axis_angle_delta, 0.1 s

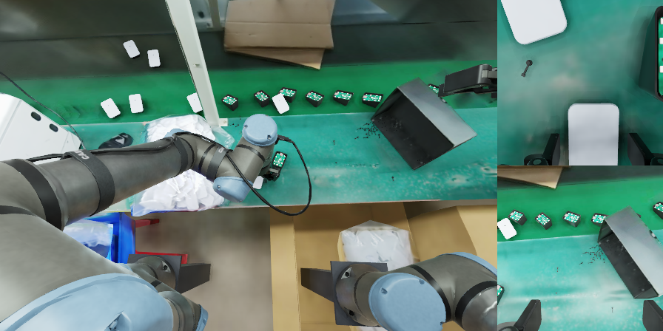R 366 -370 417, 46 -1 -89, -2 -100 0, 87. L 335 0 16, 1 0 -100, -23 -97 0, 62. Camera 75 1 765, 37 3 -93, 3 -100 -2

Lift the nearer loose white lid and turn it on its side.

right gripper: 8.8
left position: 0.0 0.0 -0.3; rotation: 0.36 0.93 0.00 0.1; gripper: 5.8
